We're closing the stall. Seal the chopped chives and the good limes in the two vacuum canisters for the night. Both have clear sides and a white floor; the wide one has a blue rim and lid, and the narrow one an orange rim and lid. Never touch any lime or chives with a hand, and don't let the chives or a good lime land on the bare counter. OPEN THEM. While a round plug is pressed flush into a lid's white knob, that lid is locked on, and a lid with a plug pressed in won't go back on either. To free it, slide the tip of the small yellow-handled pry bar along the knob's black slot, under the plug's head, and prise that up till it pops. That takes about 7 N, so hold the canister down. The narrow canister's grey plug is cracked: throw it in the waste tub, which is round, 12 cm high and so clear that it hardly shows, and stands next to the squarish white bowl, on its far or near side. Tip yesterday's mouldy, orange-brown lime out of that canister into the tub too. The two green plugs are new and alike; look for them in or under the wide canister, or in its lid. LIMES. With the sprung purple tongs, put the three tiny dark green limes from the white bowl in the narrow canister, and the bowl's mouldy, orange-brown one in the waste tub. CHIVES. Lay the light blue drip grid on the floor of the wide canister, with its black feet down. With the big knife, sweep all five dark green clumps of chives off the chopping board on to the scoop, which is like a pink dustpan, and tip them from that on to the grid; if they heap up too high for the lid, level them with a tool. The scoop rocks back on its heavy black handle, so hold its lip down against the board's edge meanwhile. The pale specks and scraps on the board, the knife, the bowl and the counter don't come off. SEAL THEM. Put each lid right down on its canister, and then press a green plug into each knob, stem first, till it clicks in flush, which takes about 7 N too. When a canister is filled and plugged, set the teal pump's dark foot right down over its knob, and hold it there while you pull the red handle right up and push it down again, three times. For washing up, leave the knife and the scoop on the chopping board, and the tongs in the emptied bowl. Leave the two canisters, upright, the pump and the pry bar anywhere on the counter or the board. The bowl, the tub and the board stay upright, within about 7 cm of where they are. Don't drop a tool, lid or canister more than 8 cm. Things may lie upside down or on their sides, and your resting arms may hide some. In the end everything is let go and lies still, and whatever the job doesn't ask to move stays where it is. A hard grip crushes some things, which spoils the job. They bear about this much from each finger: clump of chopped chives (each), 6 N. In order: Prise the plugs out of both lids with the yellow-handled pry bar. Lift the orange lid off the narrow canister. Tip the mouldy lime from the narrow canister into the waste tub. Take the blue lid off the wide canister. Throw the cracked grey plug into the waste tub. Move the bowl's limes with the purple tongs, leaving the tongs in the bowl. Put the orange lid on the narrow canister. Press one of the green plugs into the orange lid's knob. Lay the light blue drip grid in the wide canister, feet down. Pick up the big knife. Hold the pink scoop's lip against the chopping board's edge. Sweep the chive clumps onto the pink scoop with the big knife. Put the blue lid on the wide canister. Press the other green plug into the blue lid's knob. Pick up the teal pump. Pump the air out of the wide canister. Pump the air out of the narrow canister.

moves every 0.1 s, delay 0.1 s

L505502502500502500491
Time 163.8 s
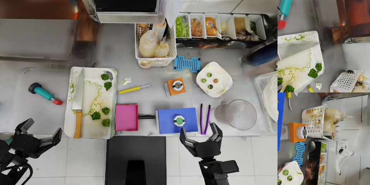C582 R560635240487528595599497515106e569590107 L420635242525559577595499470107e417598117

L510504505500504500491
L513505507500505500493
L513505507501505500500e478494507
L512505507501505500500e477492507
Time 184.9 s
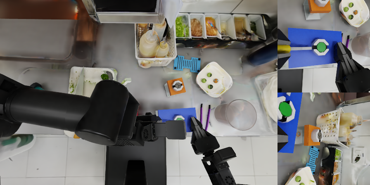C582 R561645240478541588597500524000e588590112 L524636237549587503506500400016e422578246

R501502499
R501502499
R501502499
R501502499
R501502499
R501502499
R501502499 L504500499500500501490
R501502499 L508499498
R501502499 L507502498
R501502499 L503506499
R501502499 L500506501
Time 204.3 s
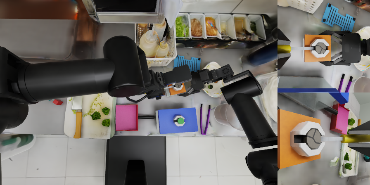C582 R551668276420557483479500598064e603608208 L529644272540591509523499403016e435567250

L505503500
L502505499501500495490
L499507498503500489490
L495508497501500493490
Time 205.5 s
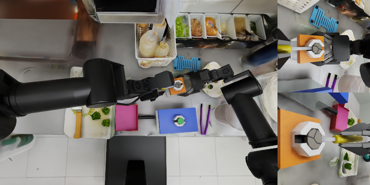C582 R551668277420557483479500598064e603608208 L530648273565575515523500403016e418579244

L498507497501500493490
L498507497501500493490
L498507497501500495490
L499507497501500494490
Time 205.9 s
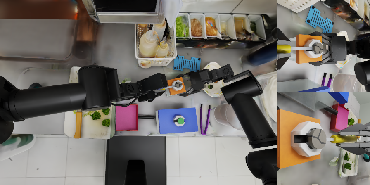C582 R551668277420557483479500598064e603608208 L530649273572567517523500403016e414583241

L499507497501500493490
L498509497501500493490
L498508498500500494490
L497506498
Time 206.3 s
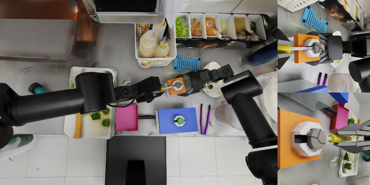C582 R551668277420557483479500598064e603608208 L531650272579559518522500403016e411587238

L498504498
L499503499
L499503499
L499503499
L499503499
L499503499
L499502499
L499502499
L500502499
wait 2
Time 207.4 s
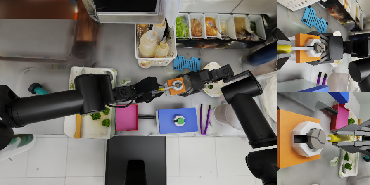C582 R551668276420557483479500598064e603608208 L530651272580558518523499403016e410588237

hold
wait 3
L496499499500500502490
L492499498
L490498498500500503490
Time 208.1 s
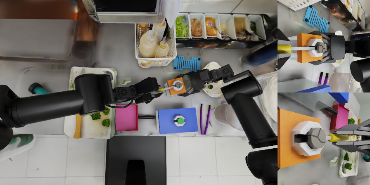C582 R551668276420557482479500598064e603608208 L529652272578559518523499403016e410588237

L490496498500500503490
L491495504
L490497510500500500490
L489499514
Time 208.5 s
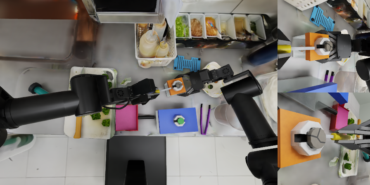C582 R551668276420557482479500598064e603608208 L525653271576563516522498402016e407586236

L489499515501499500490
L489499514501499501490
L489498514
L489498514
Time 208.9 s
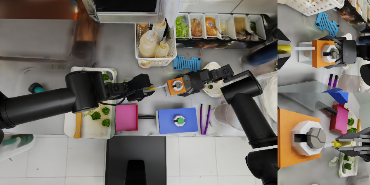C582 R551668276420557482479500598064e603608208 L520655274575564516522498403016e406585236

L490498512502499500490
L493499513
L496500515
L496502517
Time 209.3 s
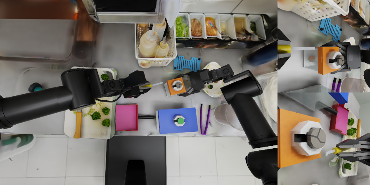C582 R551668276420557483479500598064e603608208 L516657278574565517523499403016e405585235

L497502515501500500490
L497503514
L498502515
L498502513
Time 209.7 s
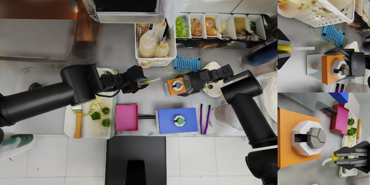C582 R551668276420557483479500598064e603608208 L515660283574565517523499403016e407585236

L505502509
L512502506
L516502505
L515502506
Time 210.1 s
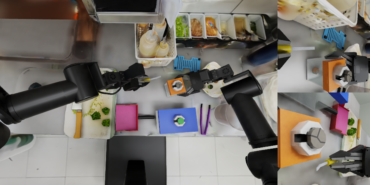C582 R551668276420557483479500598064e603608208 L516662286574566517523499403016e410587237

L515501506501500500490
L515501506
L516500506
L512500506
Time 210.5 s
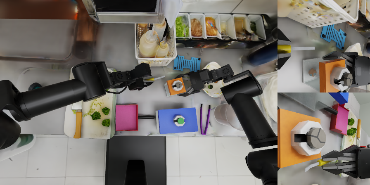C582 R551668276420557483479500598064e603608208 L522665287573566517523500403016e415589239

L512500505
L512501504
L513501503
L512500503
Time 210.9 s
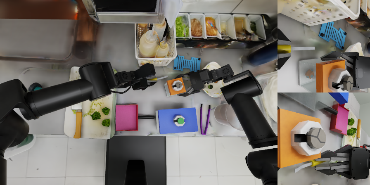C582 R551668276420557483479500598064e603608208 L526668288573566517523500403016e419591240

L511500503
L510499504
L509499504
L509499503
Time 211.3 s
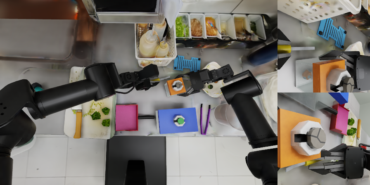C582 R551668276420557483479500598064e603608208 L529670288573566517523500403016e423592240

L508498503
L507498503
L505497504
L503498503
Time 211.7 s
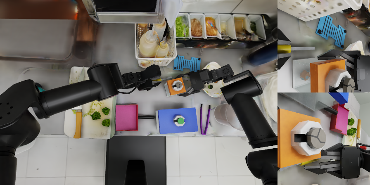C582 R551668276420557483479500598064e603608208 L531671287573566517523500403016e425593240

L502499503
L502500503
L502500502
L502500502
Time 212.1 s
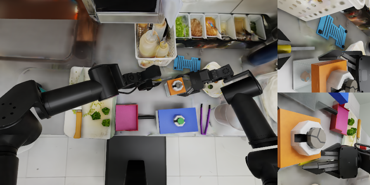C582 R551668276420557483479500598064e603608208 L531672288573566517523500403016e426594240

L502499502
L502499503
L502500503
L501502502
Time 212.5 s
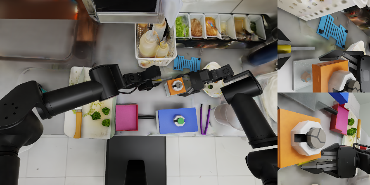C582 R551668276420557483479500598064e603608208 L532673288573566517523500403016e426595240

L500502501
L500503501
L500502501
L500501501500500501516
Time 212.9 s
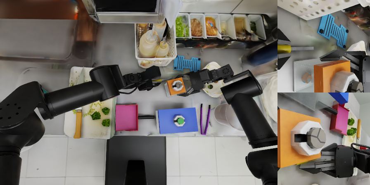C582 R551668276420557483479500598064e603608208 L532675288574566517523500403016e427596239

L500500501500500501516
L500499502500500500513
L500497503
L499497504
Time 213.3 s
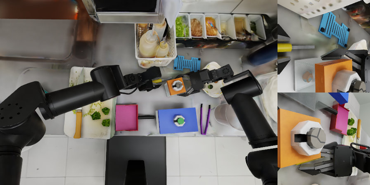C582 R551668276420557483479500598064e603608208 L532675287573566516522500403030e428596240

L500497503
L500498503
L500498502
L501498501
L501498500
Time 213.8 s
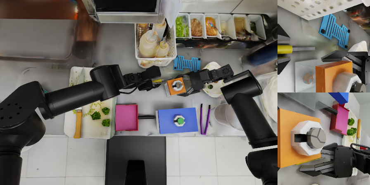C582 R551668276420557483479500598064e603608208 L532675288573566517523500403030e427596240

L501498500
hold
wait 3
L496496499
L491492498
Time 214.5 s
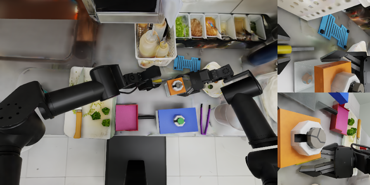C582 R551668276420557483479500598064e603608208 L532675288573566517523500403030e427595240

L491494499
L492494499
L491492498
L491494500
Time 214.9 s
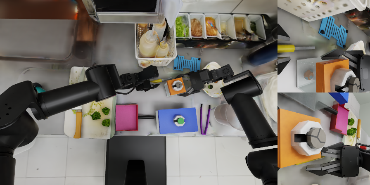C582 R551668276420557483479500598064e603608208 L529672287573566517522500403030e423594239

L495491500501500500507
L498488497501500499507
L499485498501500498505
L498486498
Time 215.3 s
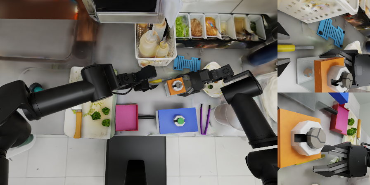C582 R551668276420557483479500598064e603608208 L527667286574565517522500403036e419591239

L499486498500500499500
L499486498
L499491499
L501491499501500499511
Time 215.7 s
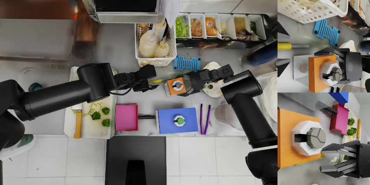C582 R551668276420557483479500598064e603608208 L527662285575564517522500403037e416589239

L503488498501500498511
L504486498501500497508
L504486498
L503487498500500498500
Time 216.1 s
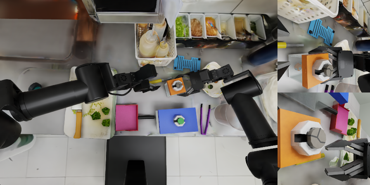C582 R551668276420557483479500598064e603608208 L528657284577561517522500402047e415588239

L504486498
L504486498501500498500
L504485498
L502492499
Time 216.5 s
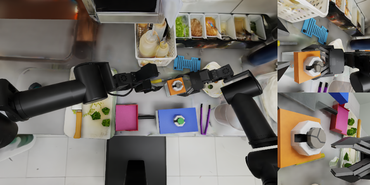C582 R551668276420557483479500598064e603608208 L530651283579559517522500402047e414587239

L504492498501500499509
L506491496501500498509
L507489495501500497506
L507489496
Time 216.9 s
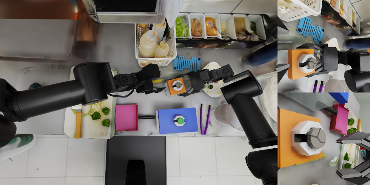C582 R551668276420557483479500598064e603608208 L532647282580557518522500402055e413586239

L507490495500500498500
L506491496
L507495496500500498509
L507499496501500498509
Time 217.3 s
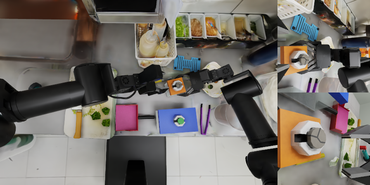C582 R551668276420557483479500598064e603608208 L534643280582555518522500402057e413586239

L508501494500500499506
L507502493
L507502494500501499500
L506502495
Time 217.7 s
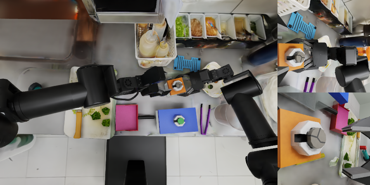C582 R551668276420557483479500598064e603608208 L537643279583553519522500402064e414586240

L505503495
L504503496
L504503495
L505502495500500499500
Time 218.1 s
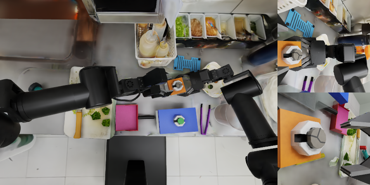C582 R551668276420557483479500598064e603608208 L538643278583552519522501402064e415587240

L505502495
L505503495
L505502495
L505502495
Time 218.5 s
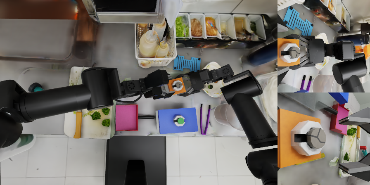C582 R551668276420557483479500598064e603608208 L540643277584551519522500402064e416588240

L504502495500500499500
L504502495
L504503496
L503502497
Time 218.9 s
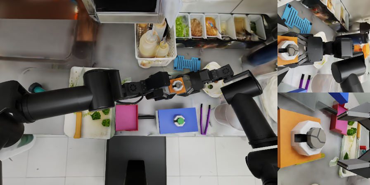C582 R551668276420557483479500598064e603608208 L542643275584550519522500402064e417589240

L501502498
L500503499
L500503499
L500502499
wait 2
L503504500
L505507501
